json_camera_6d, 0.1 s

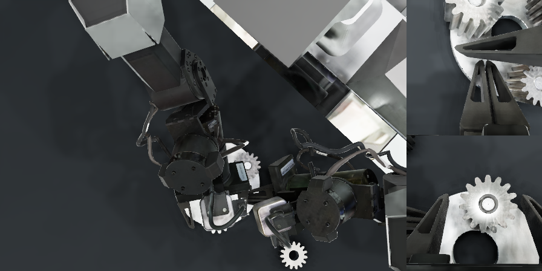R 21 125 819, 13 80 59, -98 18 -2, 71. L 73 97 830, -75 13 65, -27 -96 -12, 0. Camera 855, 0 -15 -99
{"right": {"position": [0.021, 0.125, 0.819], "rotation": [0.125, 0.578, -0.806, -0.983, 0.182, -0.022], "gripper": 0.071}, "left": {"position": [0.073, 0.097, 0.830], "rotation": [-0.606, 0.262, -0.752, -0.269, -0.956, -0.116], "gripper": 0.000}}

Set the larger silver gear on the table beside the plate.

{"right": {"position": [0.021, 0.125, 0.819], "rotation": [0.125, 0.578, -0.806, -0.983, 0.182, -0.022], "gripper": 0.066}, "left": {"position": [0.082, 0.097, 0.840], "rotation": [-0.640, 0.260, -0.723, -0.275, -0.956, -0.101], "gripper": 0.000}}
